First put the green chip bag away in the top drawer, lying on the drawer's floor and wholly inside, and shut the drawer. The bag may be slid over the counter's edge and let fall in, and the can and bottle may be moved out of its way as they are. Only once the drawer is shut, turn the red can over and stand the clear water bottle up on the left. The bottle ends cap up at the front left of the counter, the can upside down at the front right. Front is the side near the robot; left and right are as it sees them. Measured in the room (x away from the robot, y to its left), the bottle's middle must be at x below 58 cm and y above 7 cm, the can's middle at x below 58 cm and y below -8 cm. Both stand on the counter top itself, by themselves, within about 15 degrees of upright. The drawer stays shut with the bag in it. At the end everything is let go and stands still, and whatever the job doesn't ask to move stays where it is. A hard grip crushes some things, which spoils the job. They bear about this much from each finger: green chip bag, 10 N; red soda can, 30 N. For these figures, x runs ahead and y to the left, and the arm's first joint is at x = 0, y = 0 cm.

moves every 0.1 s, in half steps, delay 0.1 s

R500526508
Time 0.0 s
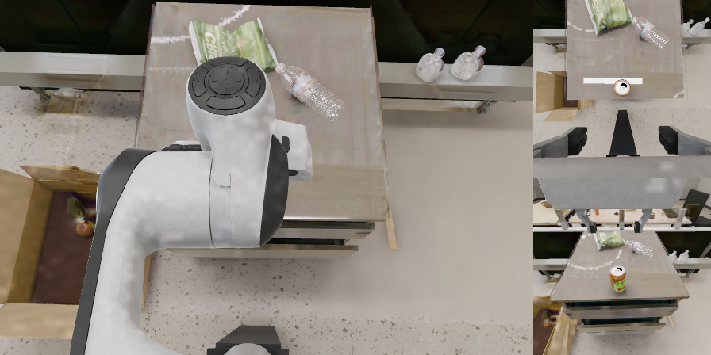C572 R487646297501600501600499498078e486561183

R501552516
R502590528
R502604534
R502610536498500500500
R502606534
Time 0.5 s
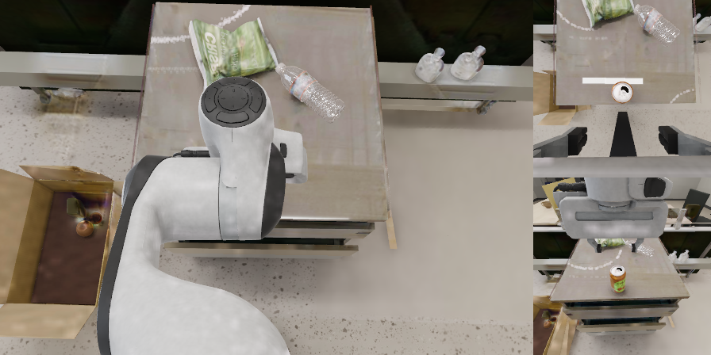C572 R488668302501600500600499498078e486557199

R502582530
R501558522
R501524512
R500506504
hold
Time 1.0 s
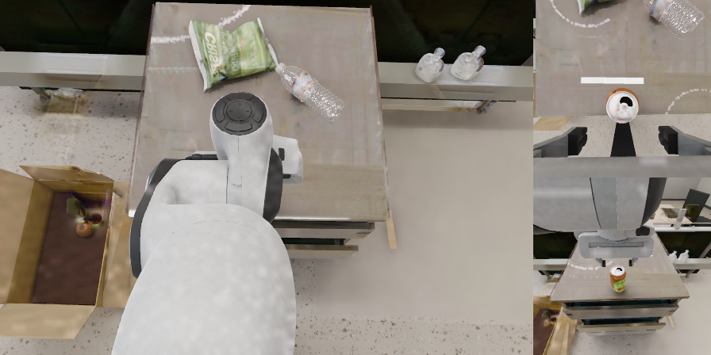C572 R488681307501600500600499498078e486555218

hold
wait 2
R501526514
R500554526
R500580528
R499580518
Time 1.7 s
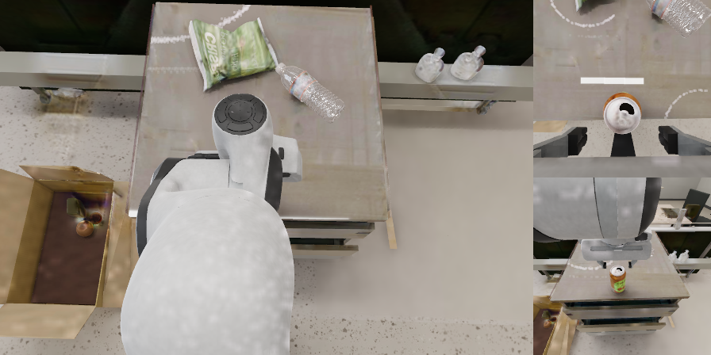C572 R488691310501600499600499498078e486557227

R498562506
R498554504
R498530504500500502485
R498510504500500502485
R498496502
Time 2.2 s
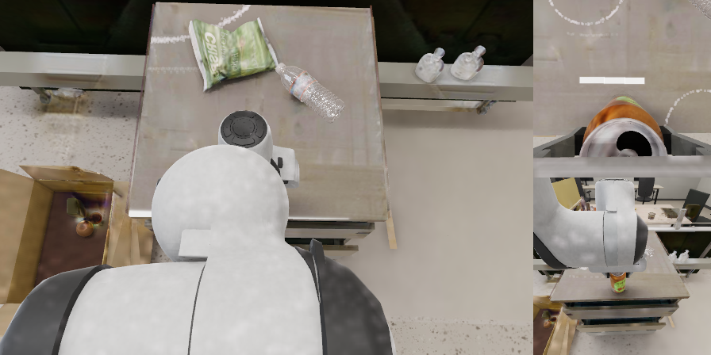C572 R488701311500600500600500498066e486561241

hold
hold
R500500502500500500507
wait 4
R522480503
R546458505
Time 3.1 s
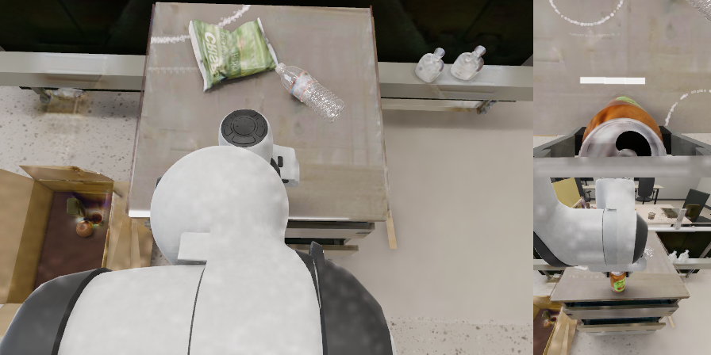C572 R489701311500600500600500498066e487560240

R593462508
R617486509
R631508512
R625506516
R621500517
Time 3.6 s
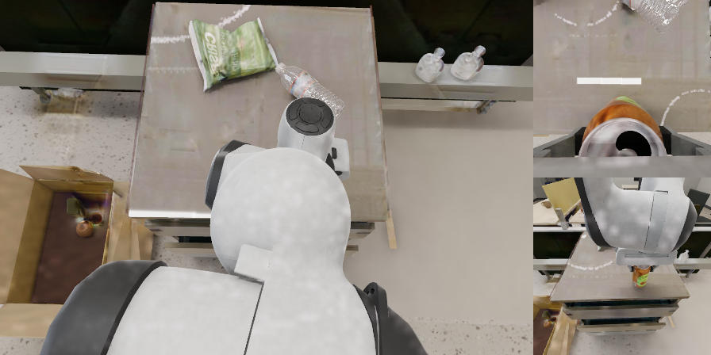C572 R518696314500600500600500498066e493561240

R621500515
R603510514
R581518513
R539526508
R516528503
